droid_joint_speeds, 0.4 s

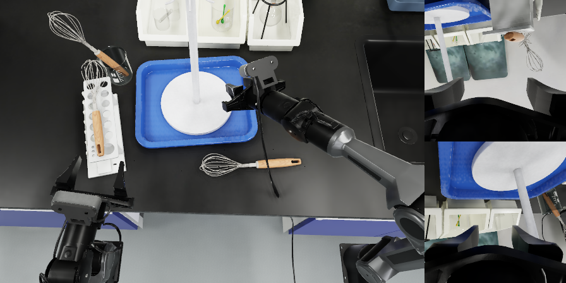R joints 38 100 -66 -10 5 23, 393 -7 154, 69 49 -53, -48 86 16, 45. L joints -3 1 0 -3 12 9, 183 297 160, 99 -10 -4, 10 99 12, 86. Camera -39 55 807, 40 0 -92, 1 -100 1

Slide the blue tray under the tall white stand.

[-0.01, 0.57, -0.92, -0.14, 1.39, 0.47, 0.49, 0.00, 0.00, 0.00, 0.00, 0.00, 0.00, 0.00]
